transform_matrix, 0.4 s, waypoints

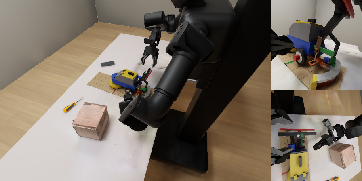R 216 -29 273, 6 52 -85, 98 -17 -3, 65. L 316 116 106, 40 -88 -26, -25 16 -95, 0. Camera 57 743 851, 21 -65 -73, -95 -31 0
right matrix: 0.163 0.985 0.061 0.216 0.836 -0.170 0.522 -0.029 0.524 -0.034 -0.851 0.273; gripper: 0.065
left matrix: -0.881 -0.254 0.399 0.316 -0.446 0.165 -0.880 0.116 0.158 -0.953 -0.258 0.106; gripper: 0.000

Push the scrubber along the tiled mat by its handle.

right matrix: 0.124 0.989 0.081 0.215 0.855 -0.148 0.497 -0.015 0.504 0.007 -0.864 0.273; gripper: 0.066
left matrix: -0.881 -0.254 0.400 0.316 -0.447 0.165 -0.879 0.116 0.158 -0.953 -0.259 0.106
